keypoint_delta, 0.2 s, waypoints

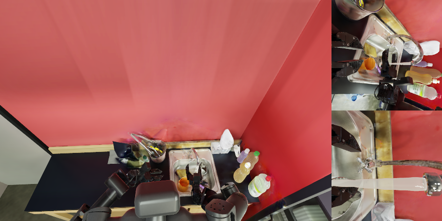R 181 1243 535, 4 28 96, 100 1 -4, 68. L -70 1113 416, 73 62 29, 37 0 -93, 26. Camera 1286, -2 73 68, 100 3 0

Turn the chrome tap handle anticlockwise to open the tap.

R502510534496499502505498501 L500500500502500496499500505
